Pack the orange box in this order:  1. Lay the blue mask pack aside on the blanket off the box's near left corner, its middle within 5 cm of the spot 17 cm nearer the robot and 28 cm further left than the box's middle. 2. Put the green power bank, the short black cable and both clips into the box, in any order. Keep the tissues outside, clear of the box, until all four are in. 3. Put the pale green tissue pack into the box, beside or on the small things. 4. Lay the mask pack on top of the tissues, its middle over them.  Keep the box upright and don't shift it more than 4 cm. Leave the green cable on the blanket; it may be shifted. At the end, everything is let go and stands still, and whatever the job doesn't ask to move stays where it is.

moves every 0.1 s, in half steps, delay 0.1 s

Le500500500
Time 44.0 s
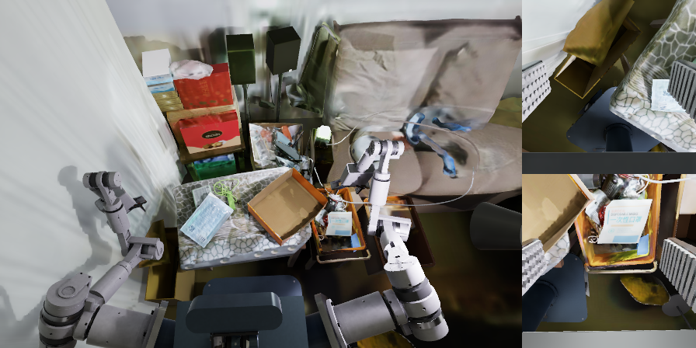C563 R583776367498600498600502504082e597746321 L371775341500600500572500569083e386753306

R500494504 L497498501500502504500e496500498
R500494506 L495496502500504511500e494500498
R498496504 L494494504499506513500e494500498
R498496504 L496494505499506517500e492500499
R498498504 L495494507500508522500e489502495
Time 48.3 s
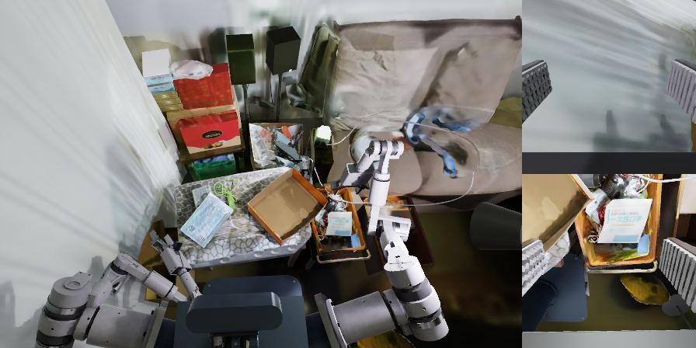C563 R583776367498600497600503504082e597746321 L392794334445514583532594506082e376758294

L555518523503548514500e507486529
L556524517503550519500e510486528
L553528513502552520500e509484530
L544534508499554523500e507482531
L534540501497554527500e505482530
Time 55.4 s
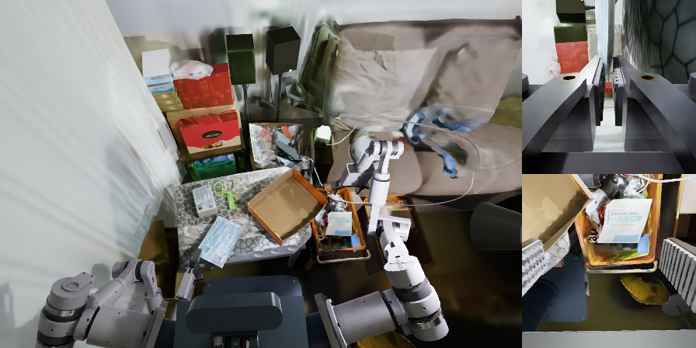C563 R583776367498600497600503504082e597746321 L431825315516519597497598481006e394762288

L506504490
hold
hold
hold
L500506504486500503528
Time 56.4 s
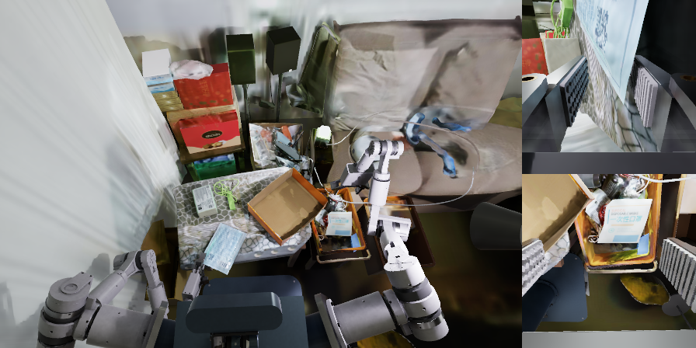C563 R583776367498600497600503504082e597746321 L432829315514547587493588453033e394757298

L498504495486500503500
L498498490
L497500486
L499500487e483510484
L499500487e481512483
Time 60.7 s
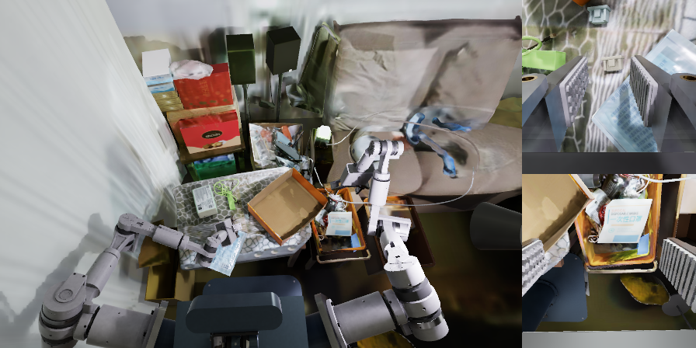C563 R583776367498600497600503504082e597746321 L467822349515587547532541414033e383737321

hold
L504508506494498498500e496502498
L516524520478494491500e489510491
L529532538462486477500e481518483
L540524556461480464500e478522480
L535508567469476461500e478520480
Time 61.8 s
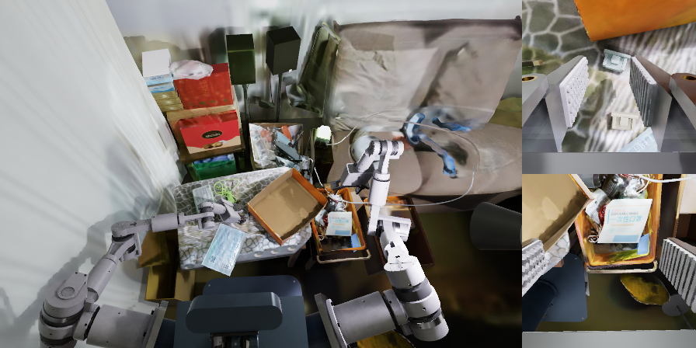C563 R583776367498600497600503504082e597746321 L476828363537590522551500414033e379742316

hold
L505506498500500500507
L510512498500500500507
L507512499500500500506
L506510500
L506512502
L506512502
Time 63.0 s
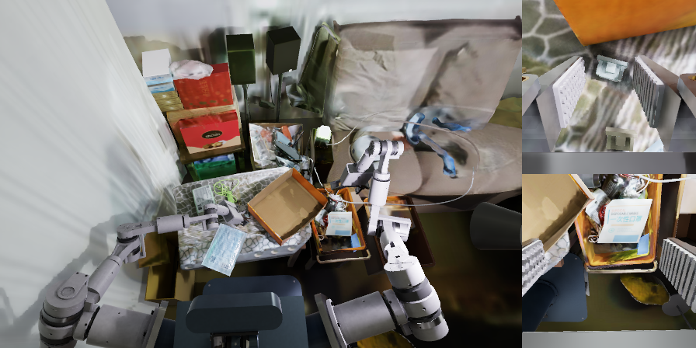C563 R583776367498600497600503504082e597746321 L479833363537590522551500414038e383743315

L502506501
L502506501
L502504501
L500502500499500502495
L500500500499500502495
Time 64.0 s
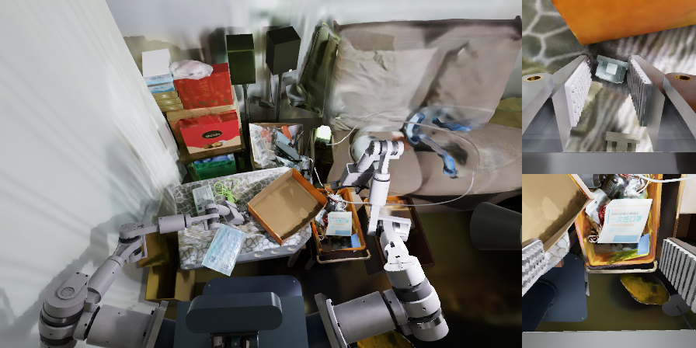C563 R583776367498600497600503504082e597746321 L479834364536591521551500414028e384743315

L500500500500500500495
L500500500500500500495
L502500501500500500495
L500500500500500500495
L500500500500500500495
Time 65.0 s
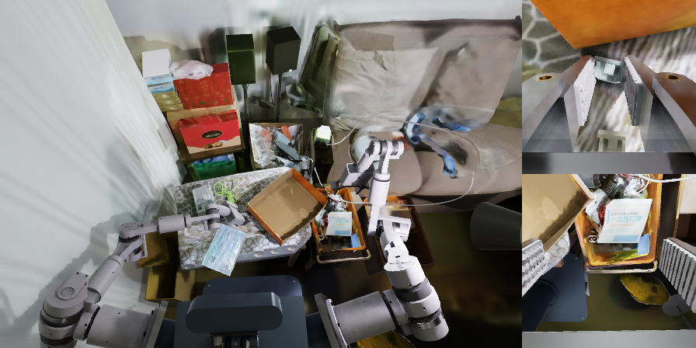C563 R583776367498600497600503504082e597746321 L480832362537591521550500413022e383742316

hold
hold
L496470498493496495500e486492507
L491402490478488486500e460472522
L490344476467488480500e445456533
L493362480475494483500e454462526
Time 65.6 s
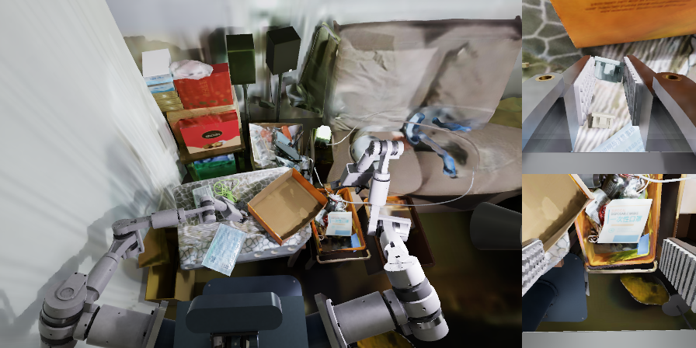C563 R583776367498600497600503504082e597746321 L478814359543590509555482418022e378739318

L496436494490498492500e480484511
L498488504
hold
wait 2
L531498509e530492511
L601490527503500499500e593474530
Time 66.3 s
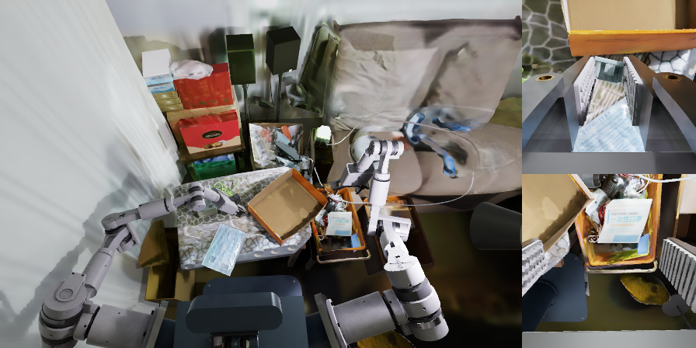C563 R583776367498600497600503504082e597746321 L479806360546589506556477420022e378734322

L647480538505498498500e636456537
L619476530507498499500e611460525
L554488512e553480509
L511496500
hold
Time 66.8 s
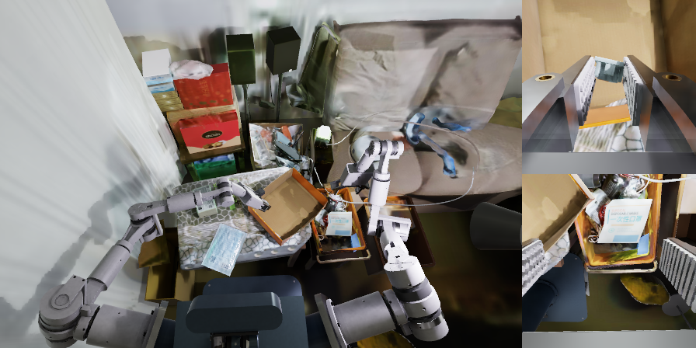C563 R583776367498600497600503504082e597746321 L503802365548587509555479419022e397728327

hold
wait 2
L510516498e512502496
L534560492498494499500e539514484
L555604488500488500500e567526469
L570620477505490498500e584532455
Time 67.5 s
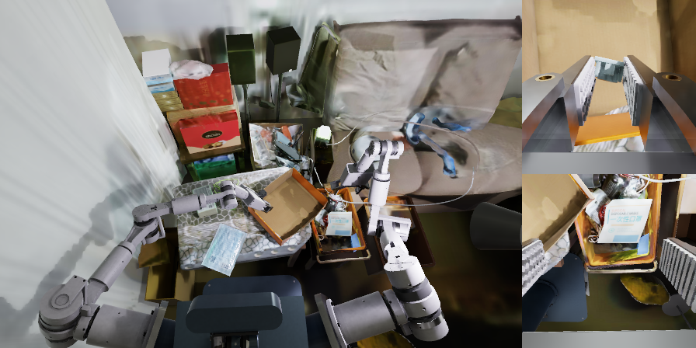C563 R583776367498600497600503504082e597746321 L509813365548587512560478423022e403730324

L567612480510492498500e582532450
L560584482510496496500e572524452
L534548492508498497500e544514468
L514516493e517506485
L501504498
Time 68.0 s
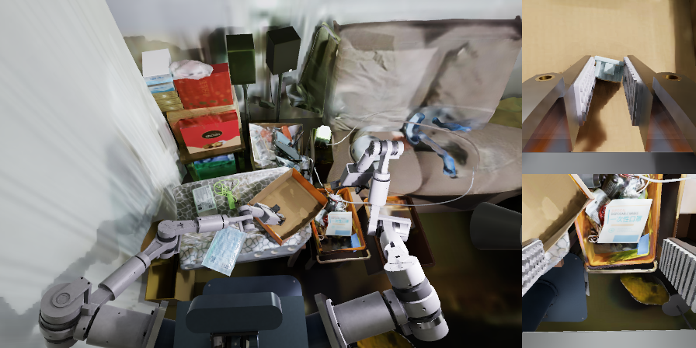C563 R583776367498600497600503504082e597746321 L522832361550584520562481424022e418736315

hold
hold
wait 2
L500500500500500500519
L500500500500500500519
L500500500500500500514
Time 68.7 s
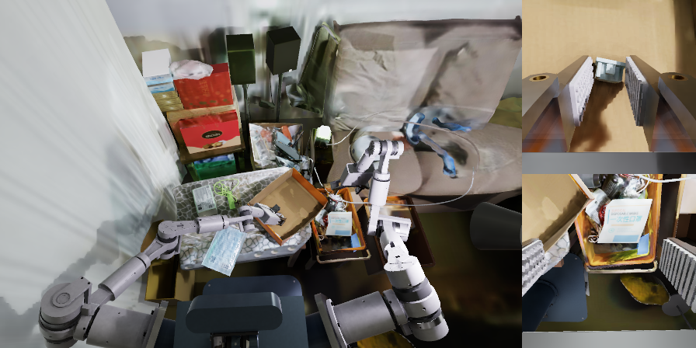C563 R583776367498600497600503504082e597746321 L522832361550584520562481424037e419736314

hold
hold
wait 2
L501494498
L500486500
L500484500
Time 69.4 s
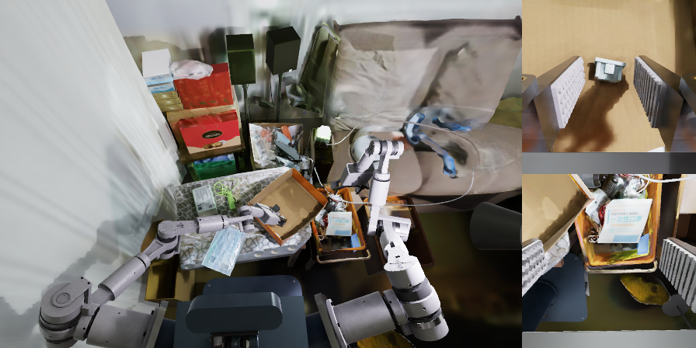C563 R583776367498600497600503504082e597746321 L521831360550585520562481424039e418736315

L499486502
L499492502e496484516
Le499486513
hold
hold
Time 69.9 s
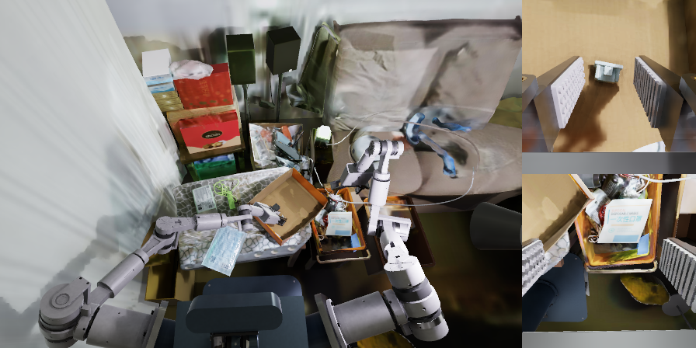C563 R583776367498600497600503504082e597746321 L521829361550585520562481424039e416732319

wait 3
L490488502497500503500e495486513
L466454508491496511500e483450545
L436414508483494521500e469406574
L404386497479494528500e460374585
L381376489482492534500e453360576
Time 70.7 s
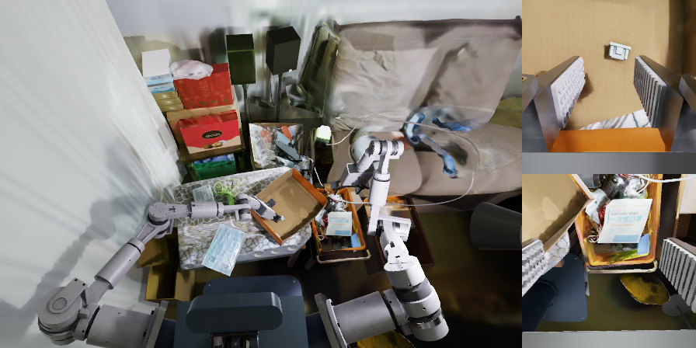C563 R583776367498600497600503504082e597746321 L508814359536593510568481429039e412718328

L387386481487496531500e462372555
L422422489493498521500e474414530
L472466499499500508500e491464511
L496492505
hold
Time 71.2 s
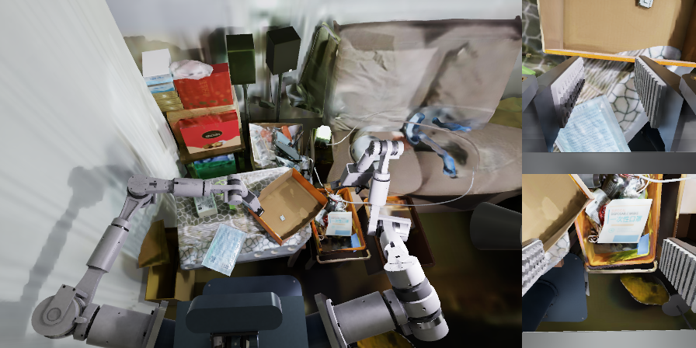C563 R583776367498600497600503504082e597746321 L490797357520598504572488432039e405701337

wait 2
L474542504496484505500e496528494
L415632501490452520500e493590475
L366694483487434531500e493632456
L385658469489450526500e493608456
L452568475495480513500e498548478
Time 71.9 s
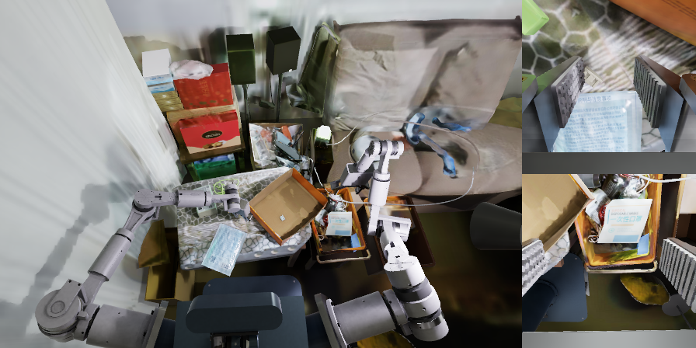C563 R583776367498600497600503504082e597746321 L468829355501600501594499465039e404715333

L493514491
hold
hold
hold
L500506500
L500512500
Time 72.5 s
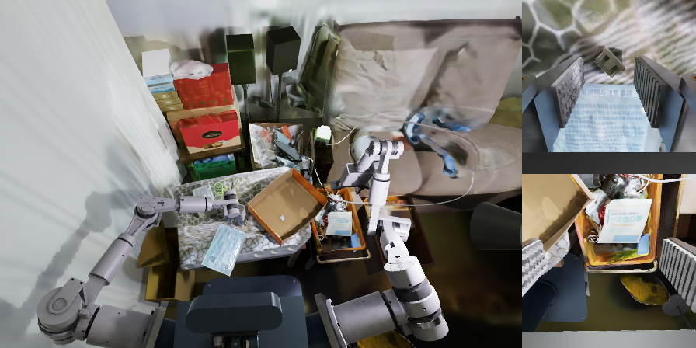C563 R583776367498600497600503504082e597746321 L467830354500600500594500467039e404720330

L500512500
L498510499
L498510499
L500510500
L500508500
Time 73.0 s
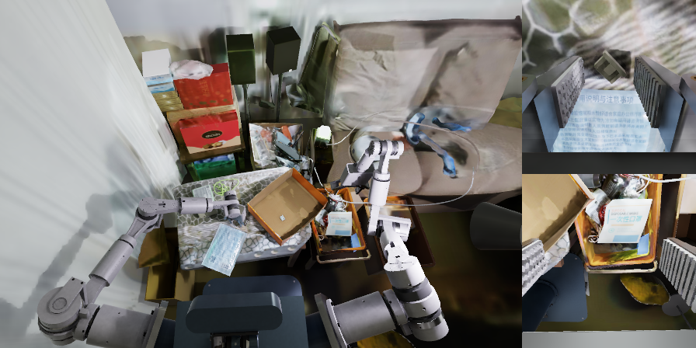C563 R583776367498600497600503504082e597746321 L468833354500600500594500467039e405722329

L500508500
L500508500
L498506499
L498504499
L500502500500500500495
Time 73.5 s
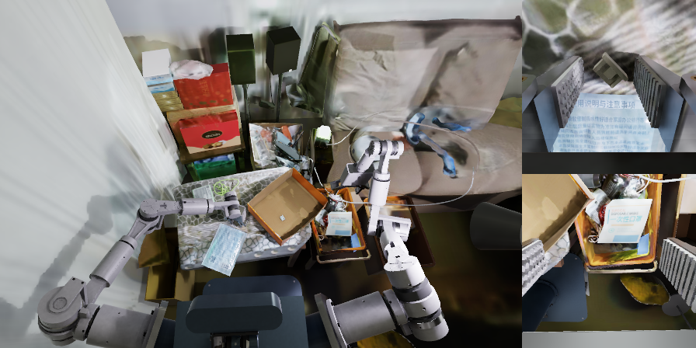C563 R583776367498600497600503504082e597746321 L467835354500600500594500467039e406722329

L500500500500500500495
L500500500500500500495
L500502500500500500495
L500500500500500500495
L500500500500500500495e500492504
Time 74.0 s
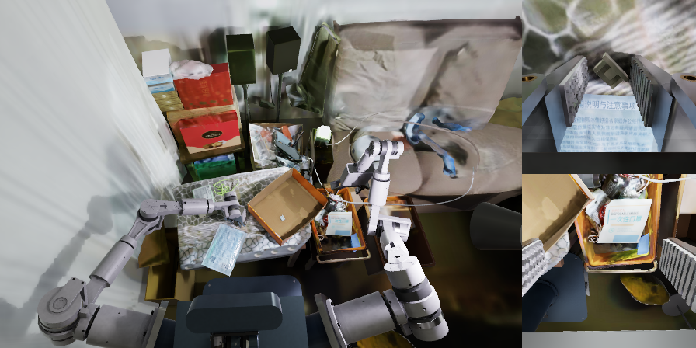C563 R583776367498600497600503504082e597746321 L467835354500600500594500467029e406722329

L500490500501500498495
L499478502500500500495
L500486500500500500495
L502496501500500500495
L500500500500500500495
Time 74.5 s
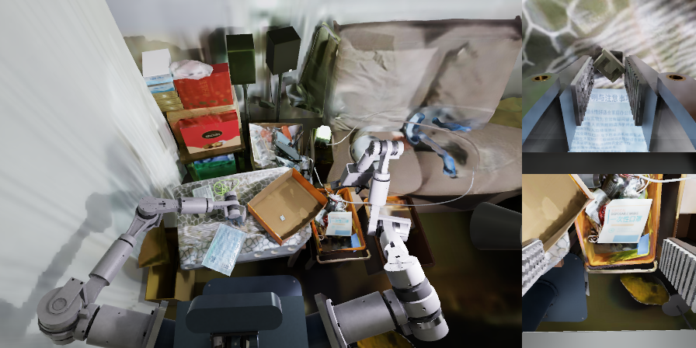C563 R583776367498600497600503504082e597746321 L468832354500600500594500466024e405720330

L503500499500500500495
L500500500500500500509
hold
hold
hold
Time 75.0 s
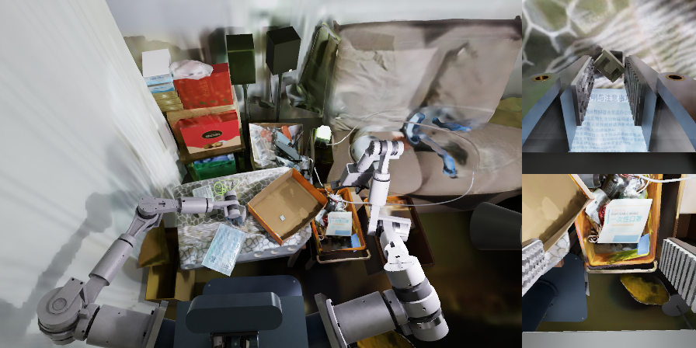C563 R583776367498600497600503504082e597746321 L468833354500600500594500466024e405716331

hold
L517478507500508496500e501482509
L552422520502526486500e505434530
L586362527505542478500e507384544
L593332526507550477500e510356543
L581340519509546478500e507360529
L551390508506530485500e502404516
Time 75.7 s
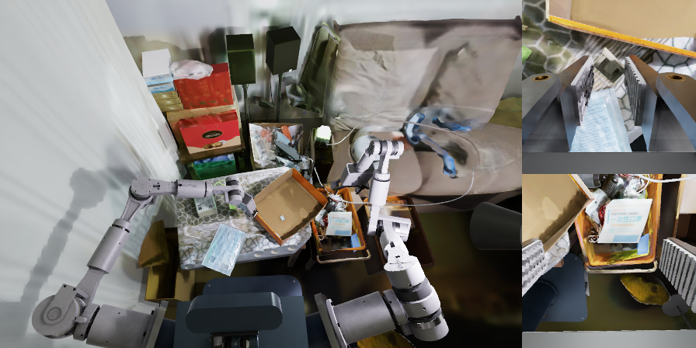C563 R583776367498600497600503504082e597746321 L488799357519598500574485434024e407697338

L517454507504510495500e500460504
L501490503
hold
hold
hold
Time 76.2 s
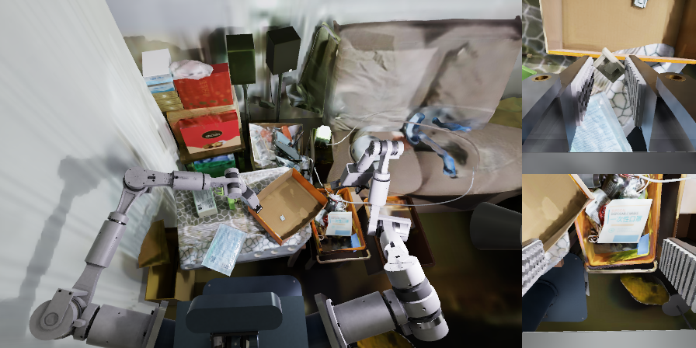C563 R583776367498600497600503504082e597746321 L490794357521598500570485431024e408692338

hold
L518520503502502496500e508520497
L564566507506506485500e524570484
L608614502513508475500e541622465
L627638482515510469500e549650440
L624634458515512469500e548650422
L603610446511510474500e542624420
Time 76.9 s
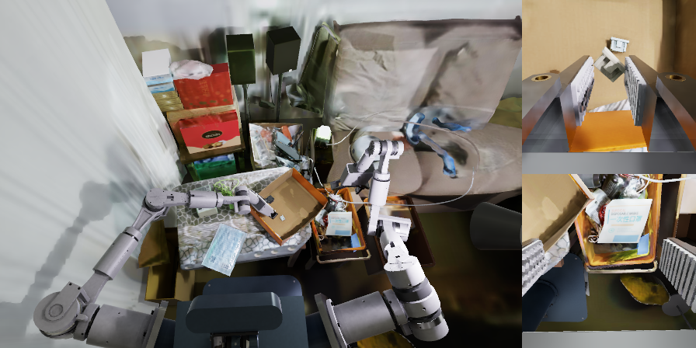C563 R583776367498600497600503504082e597746321 L517821358543590510560480423024e416713330

L561568454506506485500e526576444
L521530472e507530477
L503506493
hold
hold
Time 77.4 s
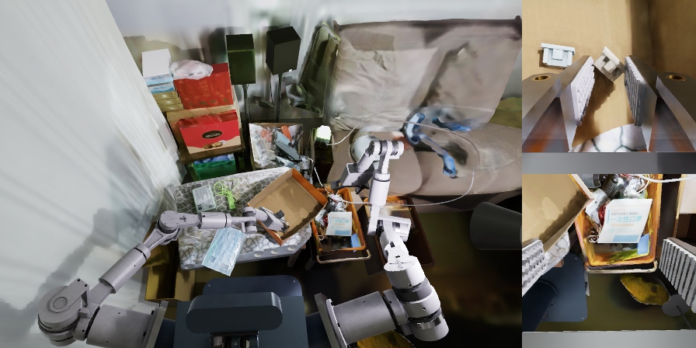C563 R583776367498600497600503504082e597746321 L525830351549586511556478420024e421727320

hold
L500500500500500500515
L500500500500500500515
L500500500500500500512
hold
hold
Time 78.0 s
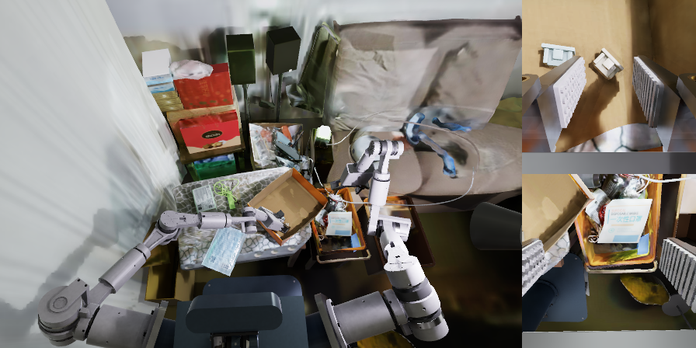C563 R583776367498600497600503504082e597746321 L525830351549586511556478420037e421727320

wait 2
L498494499
L498488499
L500484500
L499484502
L499492502
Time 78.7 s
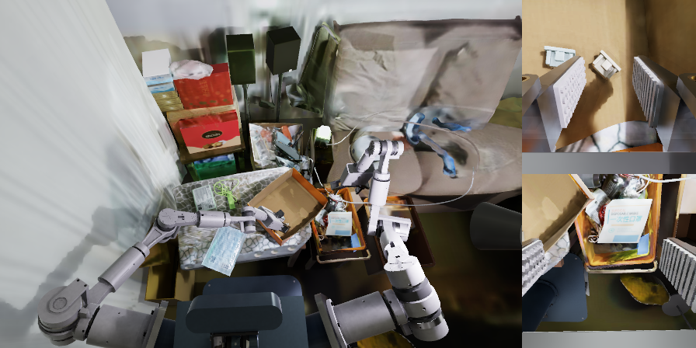C563 R583776367498600497600503504082e597746321 L525827351550586511556478421037e420726322

hold
hold
hold
L490492502497498501500e491494507
L462472514494492508500e472478525
L431444530496484516500e454460542
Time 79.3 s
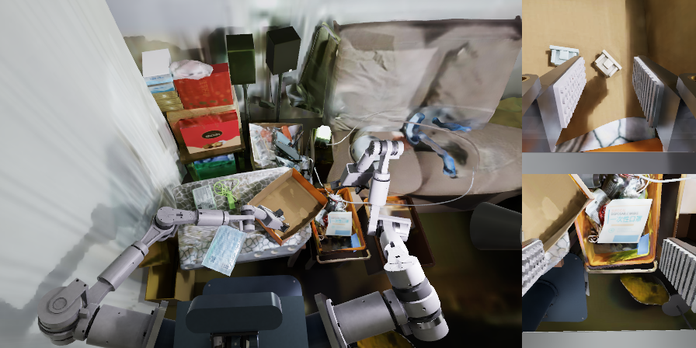C563 R583776367498600497600503504082e597746321 L521824351546588510559478423037e416722325

L412418544499478517500e441446549
L409402551502476516500e437440547
L422408546505480513500e448446537
L451438534506486507500e465464522
L482474518504494502500e485484509
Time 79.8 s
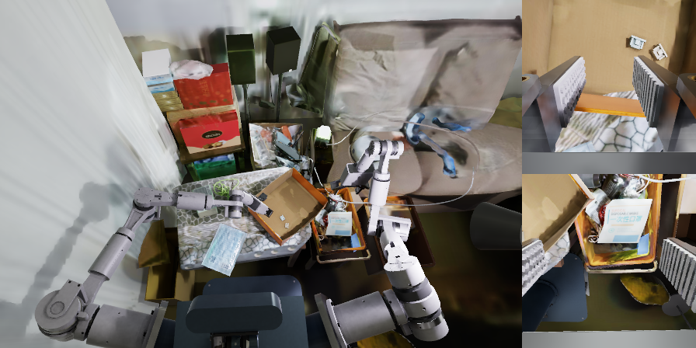C563 R583776367498600497600503504082e597746321 L500803363532593520576488436037e404711334

L497494503
hold
hold
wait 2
L492504499498494499500e493512497
L468512499494476500500e478544486
